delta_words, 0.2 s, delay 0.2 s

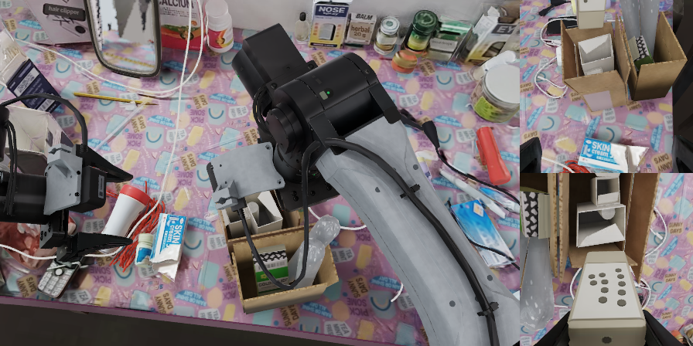R 39 580 244, -5 99 16, -32 -16 93, 42. L -177 602 212, 82 56 10, 9 4 -100, 84. Camera 811, 0 92 40, 100 0 0

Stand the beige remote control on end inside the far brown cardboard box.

R right 1 down 3 away 1 tipnear 1 close 42 L down 2 near 1 tipaway 0 open 1
